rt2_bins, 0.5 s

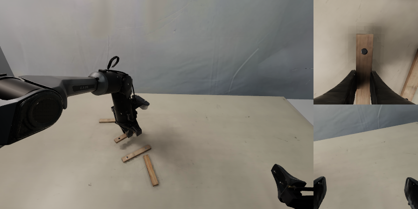R 176 -307 178, 95 -7 -31, -12 -98 -17, 100. L 414 105 39, 2 -4 -100, -75 -66 1, 17. Camera -1 5 507, 78 -1 -63, 1 -100 2

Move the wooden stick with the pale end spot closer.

0 128 128 128 128 128 128 0 123 130 122 127 126 100 255
